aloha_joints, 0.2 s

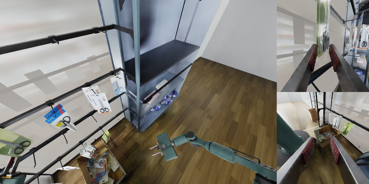R joints 146 -73 12 47 -50 55 -120, 444 -98 621, -23 85 -48, 96 26 0, 30. L joints -63 -80 74 -82 -3 -75 -19, 376 624 806, 95 0 31, 0 -100 1, 21. Base. Camera 303 0 1383, 68 0 -73, 0 -100 0
[-1.099, -1.389, 1.285, -1.423, -0.060, -1.303, -0.327, 0.25, 2.547, -1.278, 0.209, 0.820, -0.881, 0.953, -2.099, 0.35, 0.000, 0.000, 0.000]

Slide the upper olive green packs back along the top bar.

[-1.099, -1.378, 1.289, -1.417, -0.058, -1.312, -0.332, 0.25, 2.547, -1.278, 0.209, 0.820, -0.881, 0.953, -2.099, 0.35, 0.000, 0.000, 0.000]
